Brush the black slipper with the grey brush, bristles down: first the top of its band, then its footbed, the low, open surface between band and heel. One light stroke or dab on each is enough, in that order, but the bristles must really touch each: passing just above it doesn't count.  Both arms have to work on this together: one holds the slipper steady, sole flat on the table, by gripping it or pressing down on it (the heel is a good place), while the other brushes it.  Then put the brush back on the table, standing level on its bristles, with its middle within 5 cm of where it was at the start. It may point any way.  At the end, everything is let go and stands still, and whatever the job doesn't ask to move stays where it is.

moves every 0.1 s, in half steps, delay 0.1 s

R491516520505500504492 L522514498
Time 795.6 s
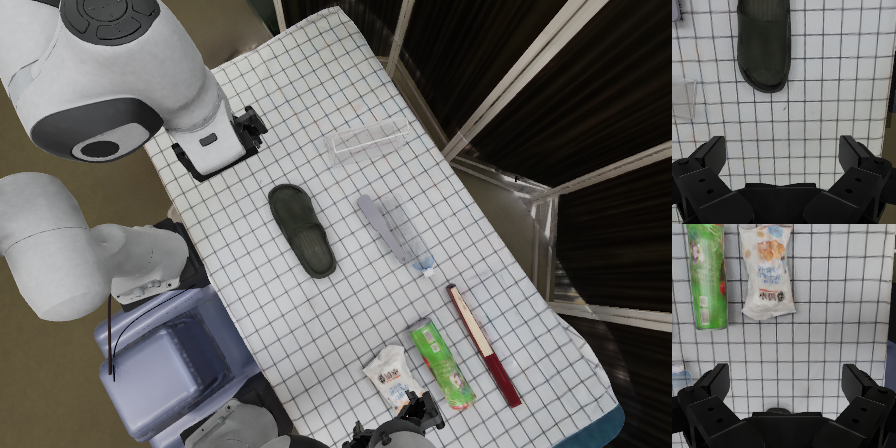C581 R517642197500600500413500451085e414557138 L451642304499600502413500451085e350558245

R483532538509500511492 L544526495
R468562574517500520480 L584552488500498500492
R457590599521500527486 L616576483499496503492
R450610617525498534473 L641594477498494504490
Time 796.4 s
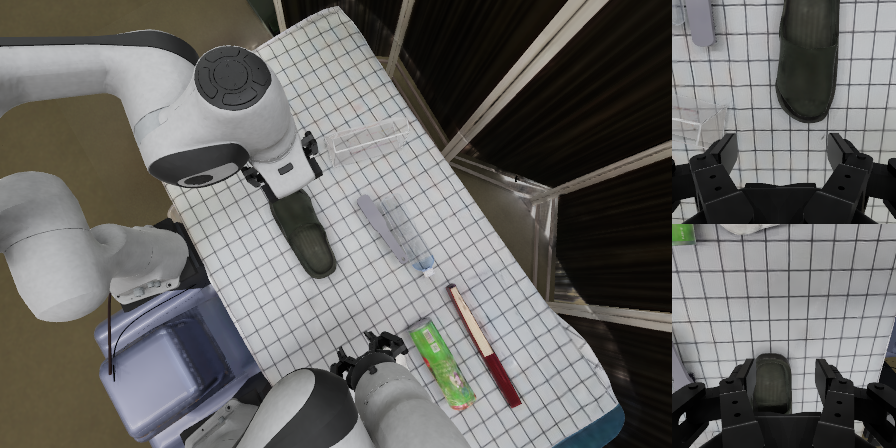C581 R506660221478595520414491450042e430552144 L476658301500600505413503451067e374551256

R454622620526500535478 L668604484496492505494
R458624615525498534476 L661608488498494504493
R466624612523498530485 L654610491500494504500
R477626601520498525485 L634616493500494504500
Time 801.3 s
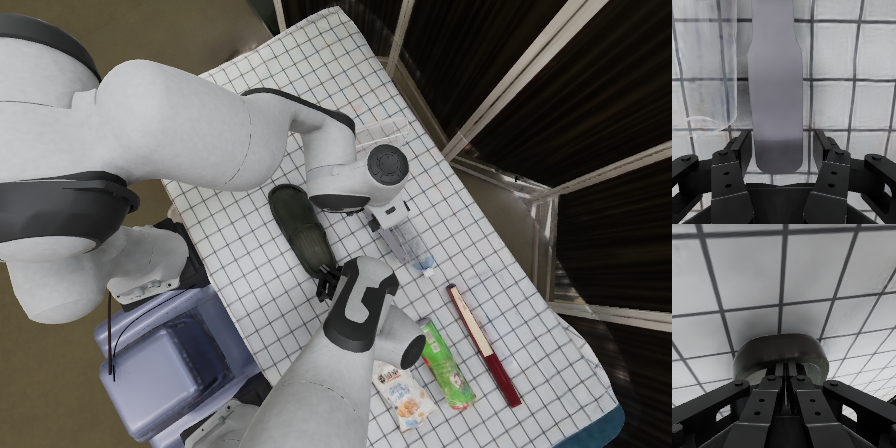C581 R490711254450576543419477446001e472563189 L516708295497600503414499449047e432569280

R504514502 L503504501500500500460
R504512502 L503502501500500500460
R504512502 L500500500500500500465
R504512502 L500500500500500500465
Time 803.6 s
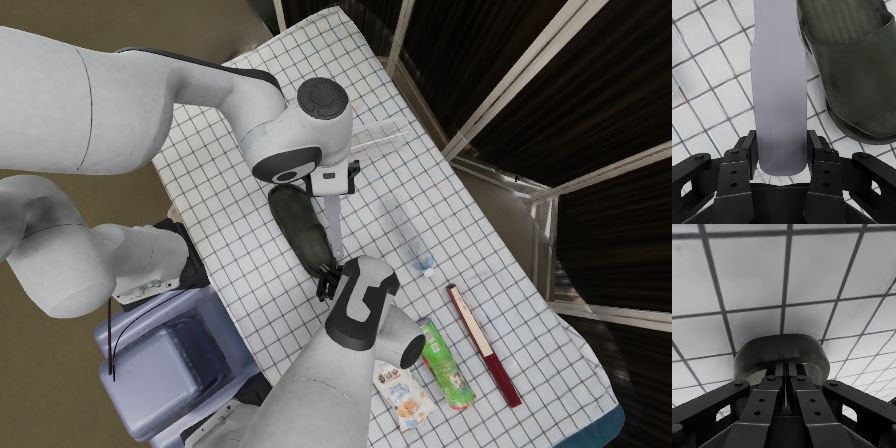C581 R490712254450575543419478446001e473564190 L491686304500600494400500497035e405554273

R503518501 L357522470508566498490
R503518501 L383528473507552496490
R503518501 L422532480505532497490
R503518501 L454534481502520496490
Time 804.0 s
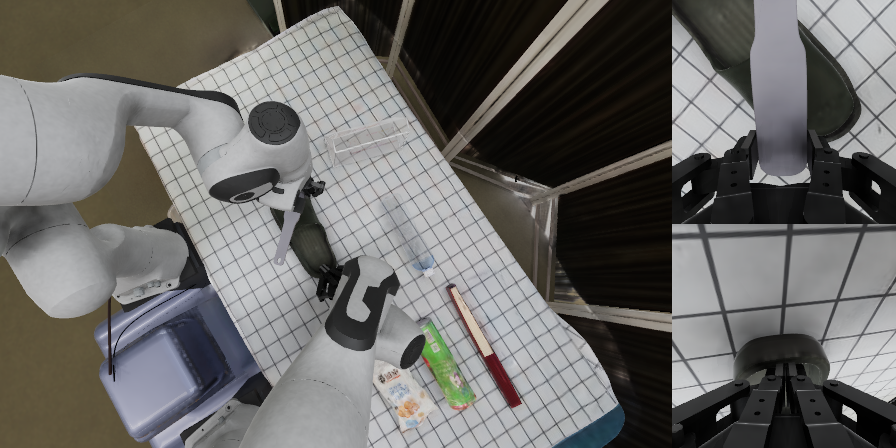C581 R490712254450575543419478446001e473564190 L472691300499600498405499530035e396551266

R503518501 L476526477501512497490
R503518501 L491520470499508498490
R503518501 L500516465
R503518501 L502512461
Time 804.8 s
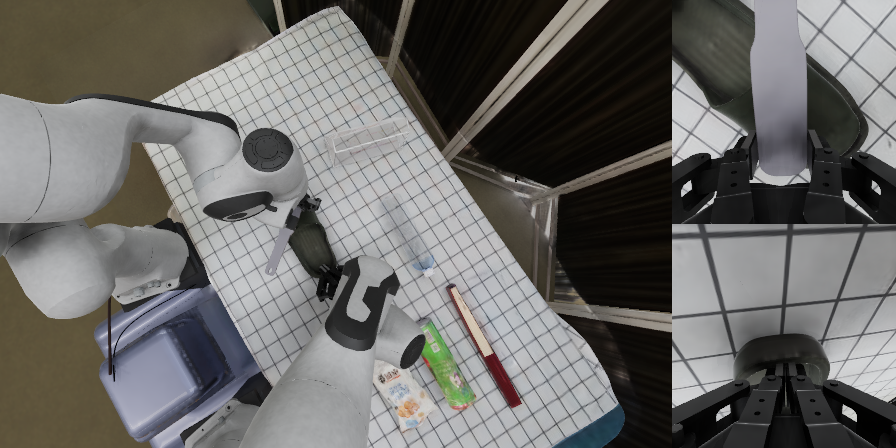C581 R490712254450575543419478446001e473564190 L473694293500600499407500536035e396551265

R503518501 L493508485
R503518501 L491508489
R503518501 L492508491
R503518501 L492508491
R503518501 L492508491
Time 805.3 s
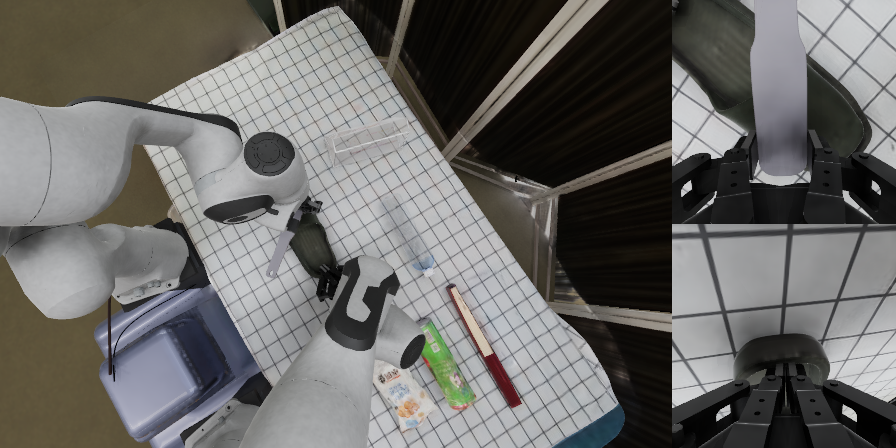C581 R490712254450575543419478446001e473564190 L473694292500600499406500535035e396551265

R503518501 L490506492
R503518501 L490506495
R503518501 L489506497
R503518501 L490506499
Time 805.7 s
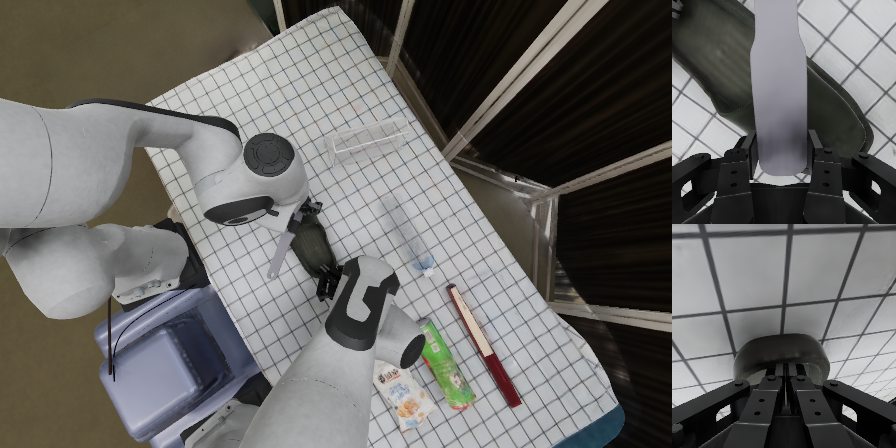C581 R490712254450575543419478446001e473564190 L473694291500600498406501534035e396551265

R503518501 L490504499
R503518501 L490504499
R503518501 L490504499
R503518501 L497488488
R503518501 L503474475
R503518501 L513470445493504511490
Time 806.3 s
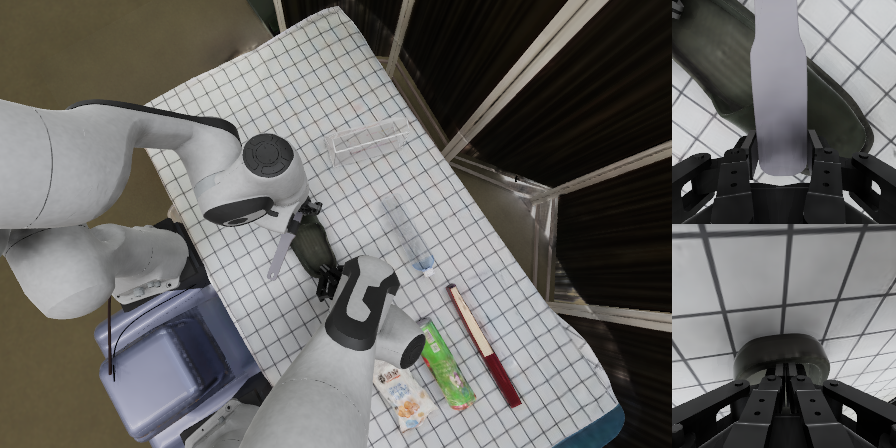C581 R490712254450575543419478446001e473564190 L474694290501600498406501534035e396551265

R503518501 L522470421485506518490
R503518501 L535472404480508524490
R503518501 L545476397476508526490
R503518501 L542504416474506523490
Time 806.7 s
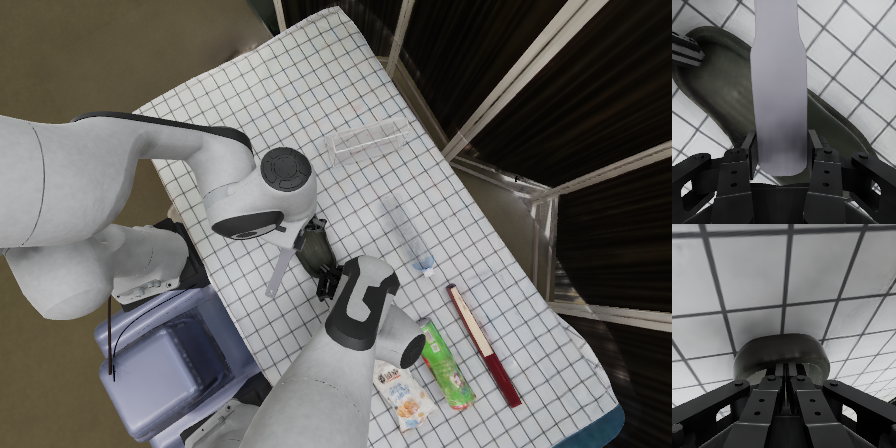C581 R490712254450575543419478446001e473564190 L476692276491599490408495538035e398551264

R503518501 L537532438473504521490
R503518501 L523554469477502516490
R503518501 L516566492481502514490
R502518499 L513556506485502509490
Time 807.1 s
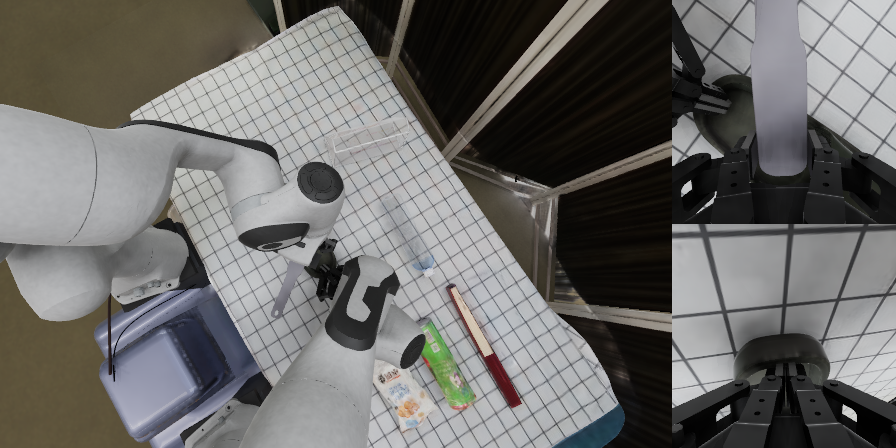C581 R490712254450575543419478446001e473564190 L478698267482596480409491539035e407554268

R502518499 L516542514490504504490
R502518499 L520526518495504499490
R502518499 L522514517
R502518499 L524506516
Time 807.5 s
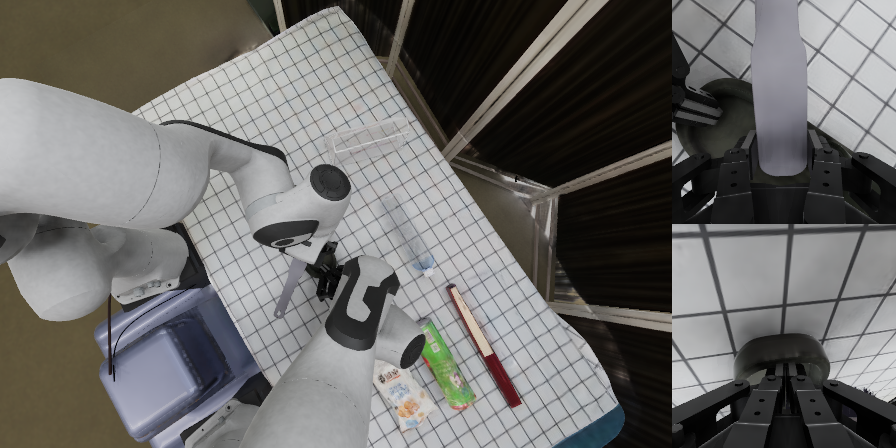C581 R490712254450575543419478446001e473564190 L478704267479595476409490539035e414557273

R502518499 L525508515
R502518499 L527510514
R502518499 L529512513
R502518499 L527512514
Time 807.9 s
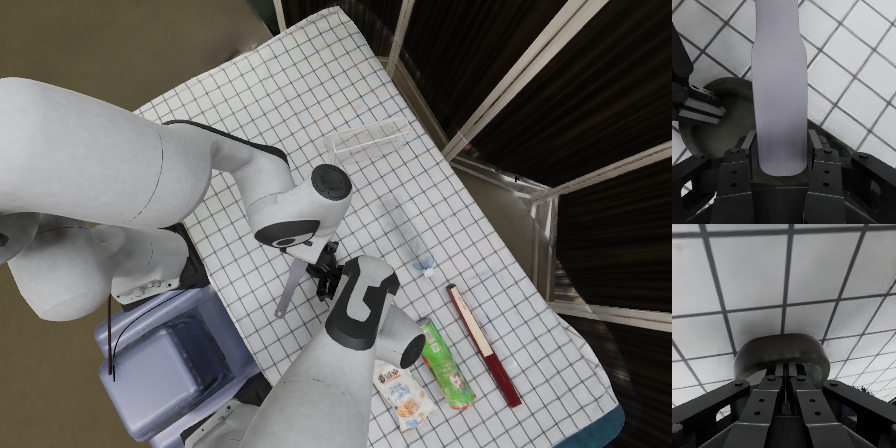C581 R490712254450575543419478446001e473564190 L478704267479595476409490539035e415557273

R502518499 L527512514
R502518499 L524512513
R502518499 L523512514
R502518499 L520512514
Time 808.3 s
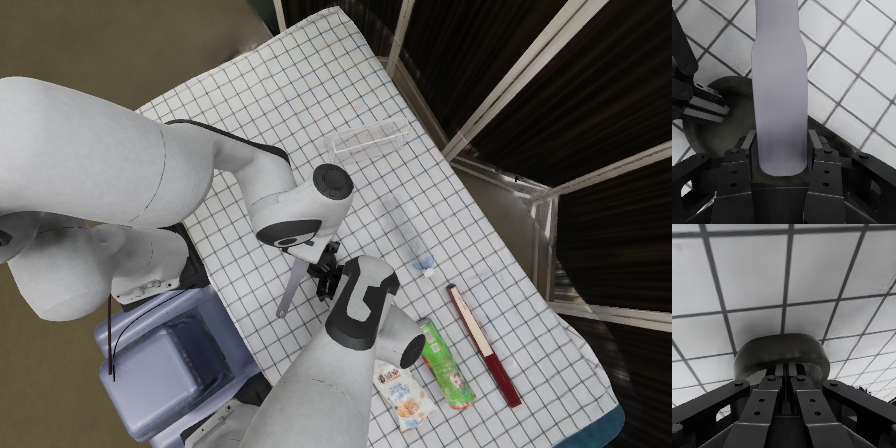C581 R490712255450575543419478446001e473564190 L479704267479595476409490539035e415557273

R502518499 L520512514
R502518499 L520512514
R502518499 L520512514
R502518499 L520488518
R502518499 L520464521
R502518499 L519428528
R502518499 L515394533
R502518499 L524374555502492499490
R502518499 L534368575503480498490
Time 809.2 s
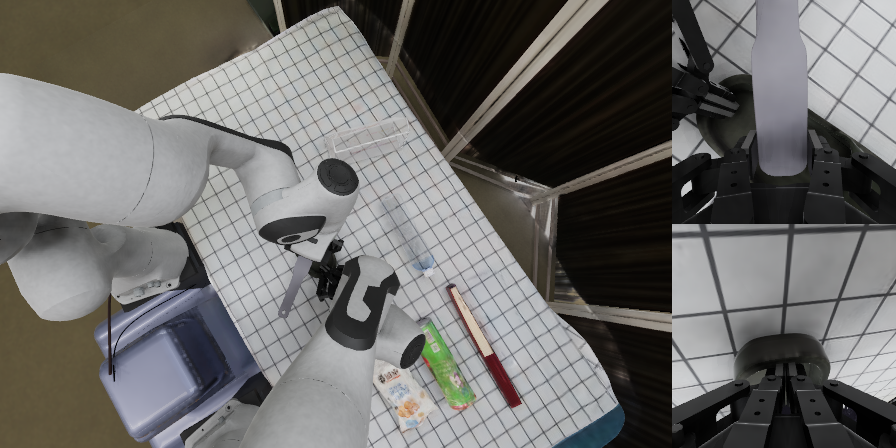C581 R490712255451575543419478446001e473564190 L482697268480595476408490539035e412556272

R502518499 L554394600505460497490
R502518499 L570424614506446499490
R502518499 L581456614509436499490
R502518499 L587480608512430500490
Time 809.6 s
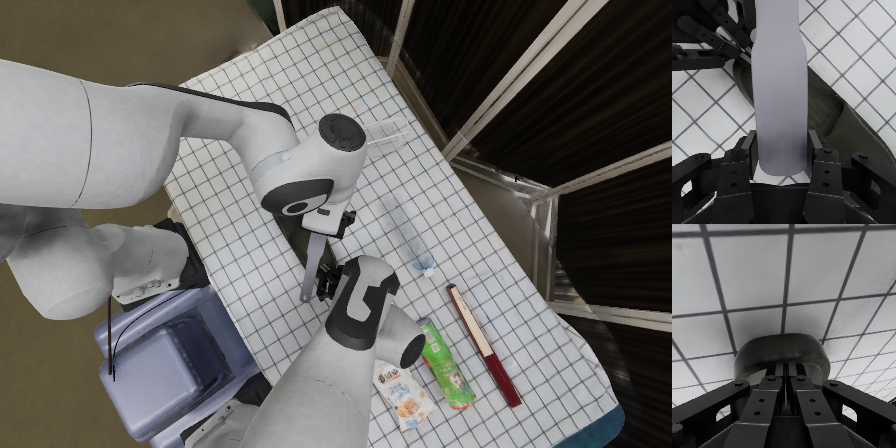C581 R490712255451575543419478446001e473564190 L490686281488596476402492519035e407554271

R502518499 L590506590522428498490
R502518499 L591528576532428499490
R502514499 L585548556540432501490
R502512499 L582560542545436501490
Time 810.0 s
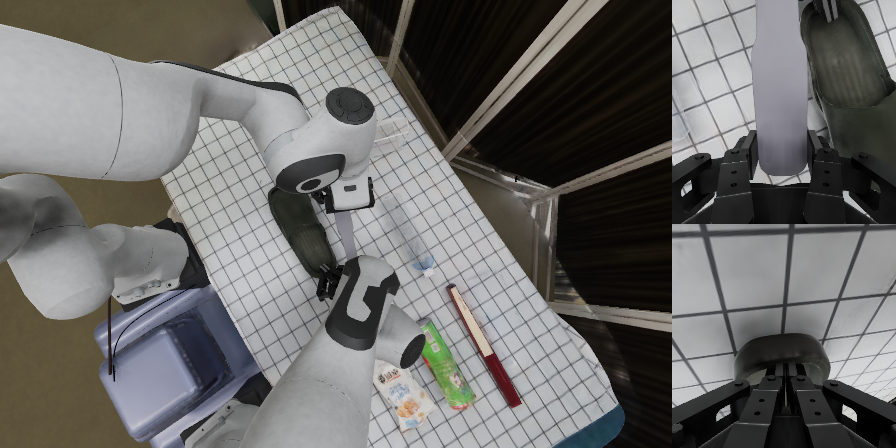C581 R490712255451575543419478446001e473564190 L502689293497599486403494476035e414557276

R502506499 L571574524539454502490
R502502499 L559582516532470502490
R502494499 L545576517523484503490
R502488499 L535564523515492502490
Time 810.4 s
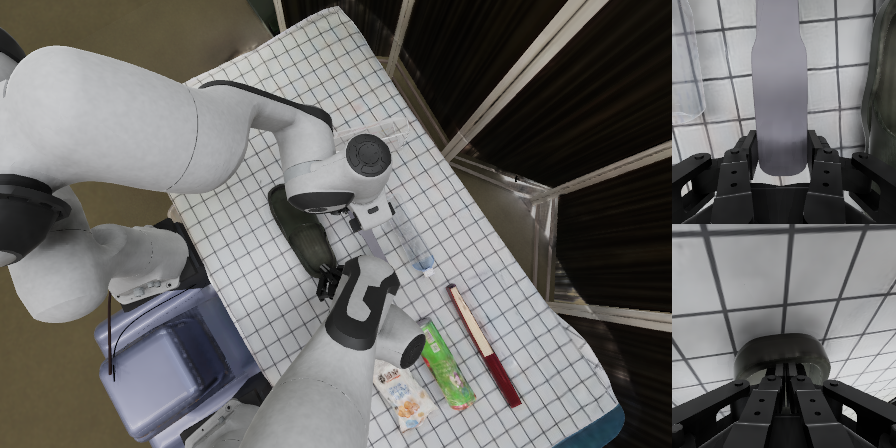C581 R490712255451575543419478446001e473564190 L508701292497600500410497458035e423562278

R504470495 L529542529513496502490
R506454491 L526524535511498498490
R511428479495500496519 L525504534511500498490
R514406466490500492519 L522502531509502499490
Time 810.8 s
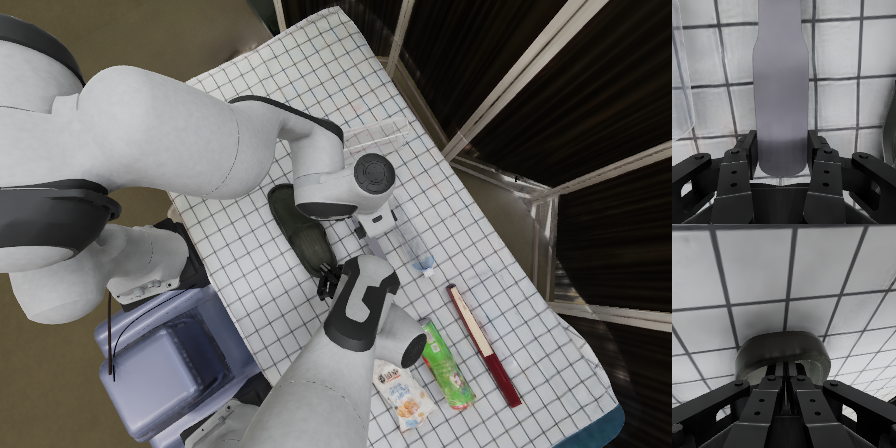C581 R491709255451576543419478445004e471562187 L510709291496600502411498455035e429567279

R515394448484500486540 L519504531509502499490
R514388435480502479540 L519504531506502499490
R507402435481504481540 L519504531506502499490
R499418440483504484538 L519502531506500499490
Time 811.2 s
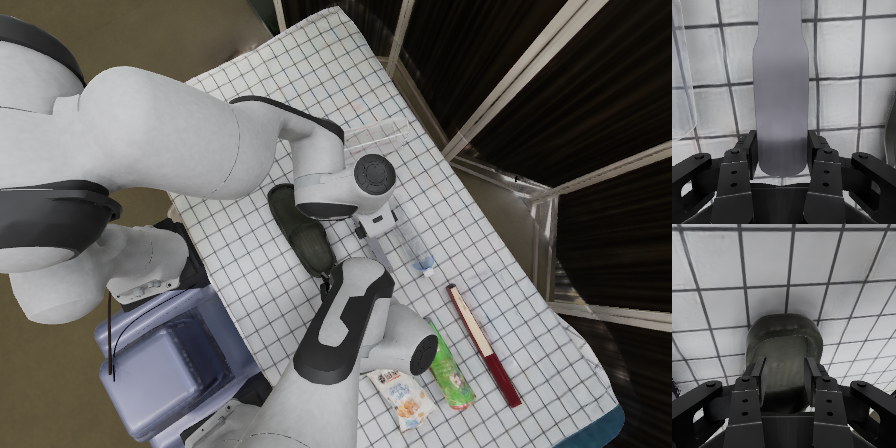C581 R496697251458583536418482446038e464556179 L510709291496600503411498455035e430567278

R491446451489504490530 L519502531506502499514
R489470462492502495521 L519502531506502499505
R488486470495502499513 L519502531506502499520
R492494475493502500500 L518500529507502500513
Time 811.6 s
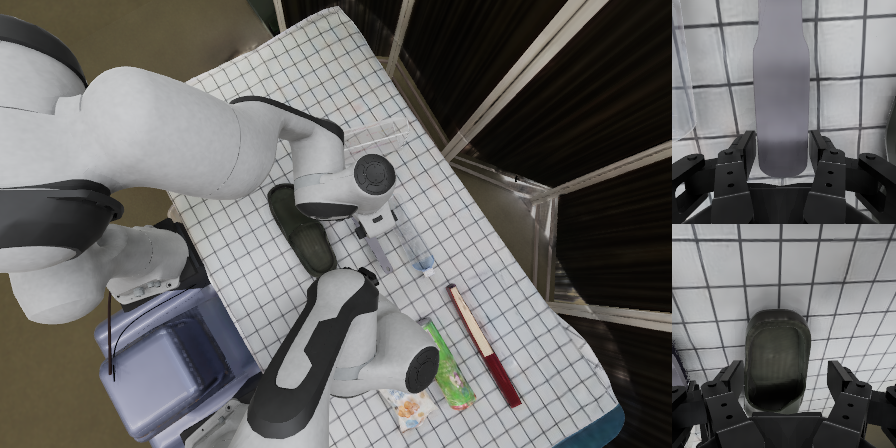C581 R496691248461585535417484447066e458553171 L510709292496600503411498455043e430567279

R493496476493502500500 L517492525506502499511
R494494478494502501500 L513488513
R492492484 L507464503
R494490490 L501444497
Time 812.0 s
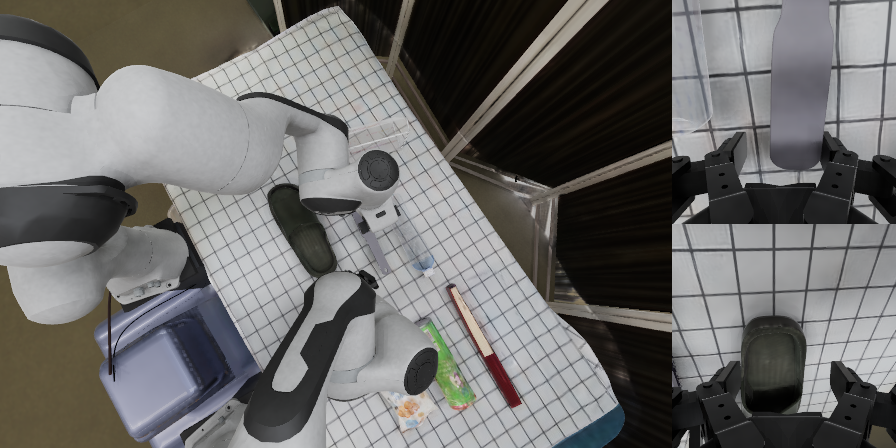C581 R495691246462586533416483448068e457552170 L513710295497600505410500456055e431568279

R494492494 L494414494501498502507
R495494499 L489386493502498503507
R496498500 L485386491499498503510
L482396485498498504506
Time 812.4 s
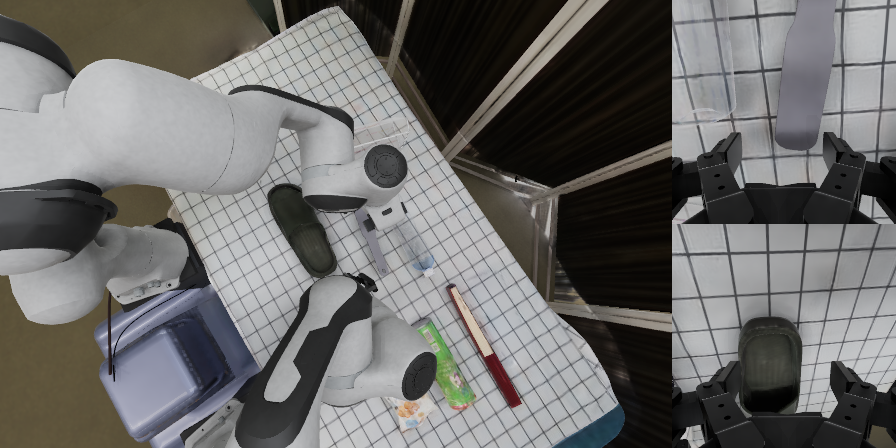C581 R495690245462587533416483449068e456552169 L515699297498600508410501456064e427565277

L478432483
L476462484
L477486486495500503500
L477496486493500504500
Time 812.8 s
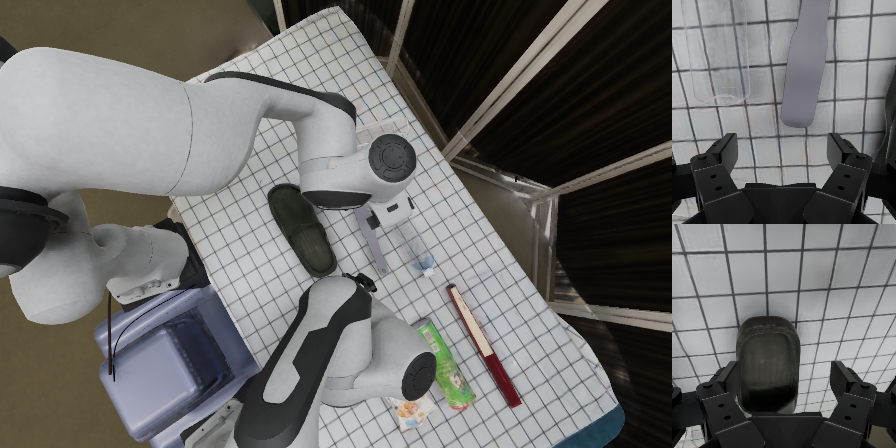C581 R494690245461586533416482448068e456552169 L516691296498600509411502455068e422561275

R504502502 L477496486493500504500
R504502502 L477496486493500504500
R504502502 L479496489
R504502502 L484494493
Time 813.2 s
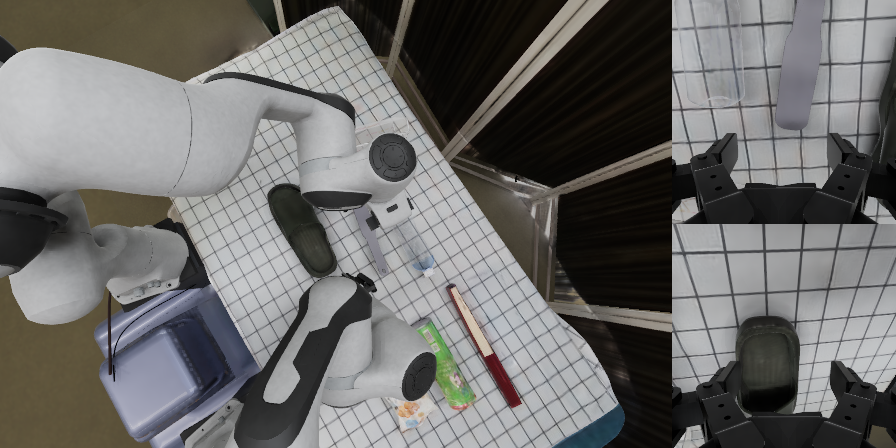C581 R494690245461586533416482448068e456552169 L514691295496600506411499454068e422561275

R504502502 L487492498
R504502502 L491492501
R504502502 L495494503
R504502502
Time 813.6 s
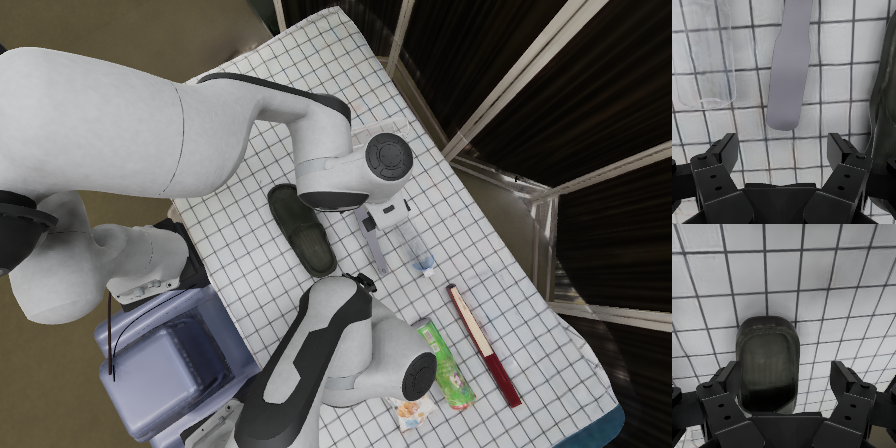C581 R494690245461586533416482448068e456552169 L513690294496600506411499455068e421560275

hold
L502504499
L503504498
L504504500
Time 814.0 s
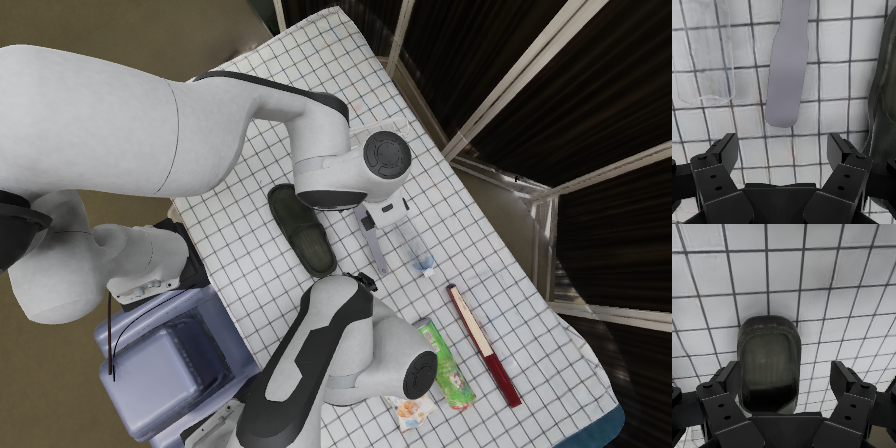C581 R495690245461586533416482448068e457552169 L512690295496600506411499455068e420560275

L504502500
L503502501
L503502501
L503502501
L503502501
L503502501
L503502501
L503502501
L503502501
L503502501
L503502501
L505502501
L505502501
L505500501
L504500502
hold
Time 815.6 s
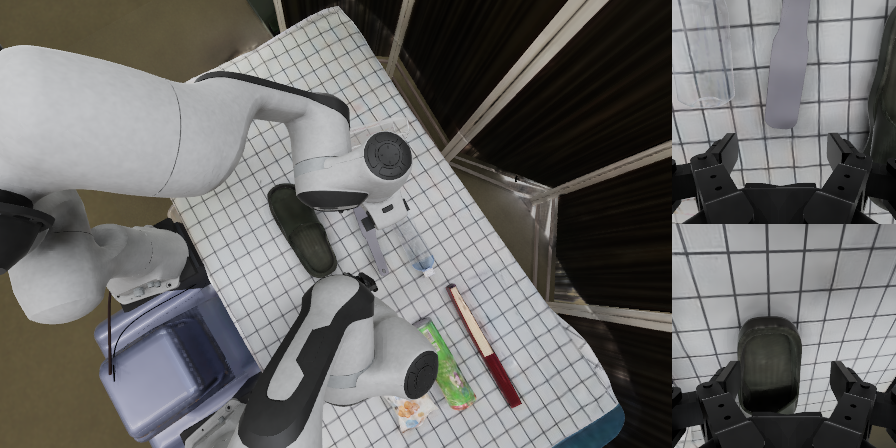C581 R495690245461586533416482448068e457552169 L513690295496600505411499455068e420560275

hold
hold
hold
hold
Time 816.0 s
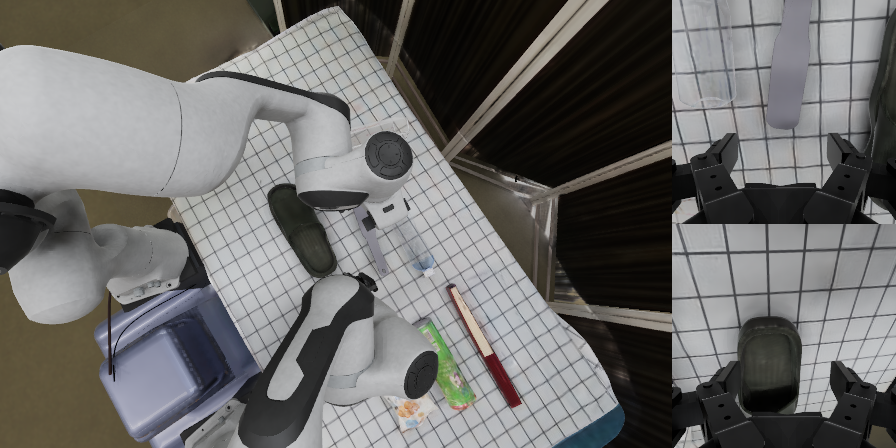C581 R495690245461586533416482448068e457552169 L513690295496600505411499455068e420560275

done
